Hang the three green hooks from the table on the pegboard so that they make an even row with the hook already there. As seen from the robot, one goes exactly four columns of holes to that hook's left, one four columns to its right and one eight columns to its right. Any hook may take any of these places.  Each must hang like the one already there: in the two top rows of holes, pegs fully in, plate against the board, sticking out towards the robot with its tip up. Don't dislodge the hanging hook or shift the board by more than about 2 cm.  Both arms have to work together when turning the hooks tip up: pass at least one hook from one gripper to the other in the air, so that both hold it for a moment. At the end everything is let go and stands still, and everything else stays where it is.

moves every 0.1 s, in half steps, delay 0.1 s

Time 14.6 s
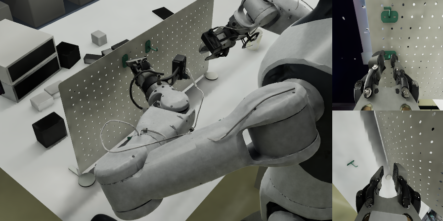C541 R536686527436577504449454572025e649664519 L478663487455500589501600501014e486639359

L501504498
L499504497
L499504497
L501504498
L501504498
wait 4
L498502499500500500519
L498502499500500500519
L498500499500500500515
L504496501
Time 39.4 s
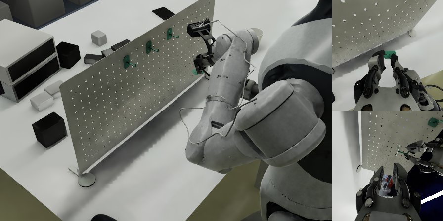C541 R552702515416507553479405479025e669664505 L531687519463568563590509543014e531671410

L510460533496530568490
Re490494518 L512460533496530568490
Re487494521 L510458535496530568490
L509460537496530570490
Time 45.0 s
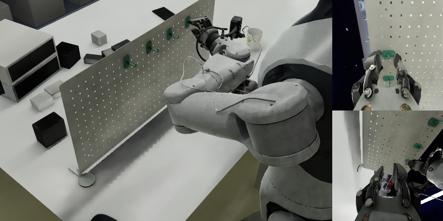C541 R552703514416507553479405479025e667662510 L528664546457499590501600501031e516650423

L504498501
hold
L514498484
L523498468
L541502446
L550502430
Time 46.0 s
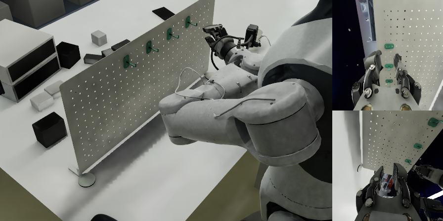C541 R552703514416507553479405479025e667662510 L539664532458499591501600501031e514654417

hold
hold
hold
hold
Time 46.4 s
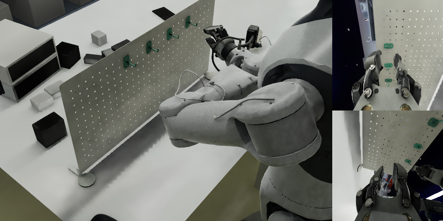C541 R552703514416507553479405479025e667662510 L539664532457499590501600501031e514655417

hold
hold
hold
hold
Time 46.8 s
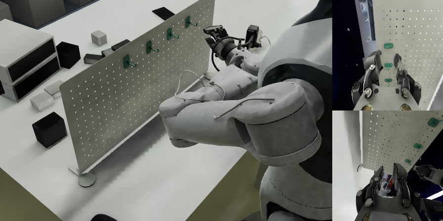C541 R552703514416507553479405479025e667662510 L538664532457499590501600501031e514655417

hold
hold
hold
hold
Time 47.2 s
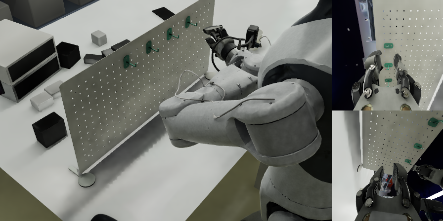C541 R552703514416507553479405479025e667662510 L538664532457499590501600501031e514655417

done
